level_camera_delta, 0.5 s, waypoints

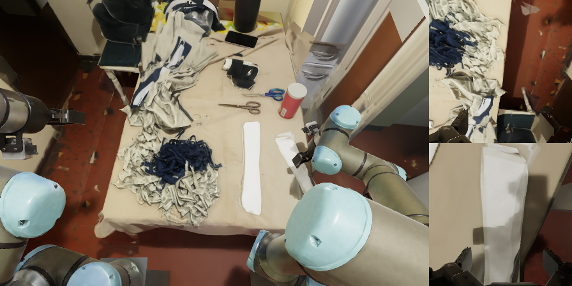R 380 860 385, 0 100 0, 94 0 34, 87. L -365 510 338, -2 87 49, -100 -1 -2, 87. Camera 931, 2 88 48, 100 -2 0

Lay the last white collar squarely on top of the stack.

R498569499500500500501
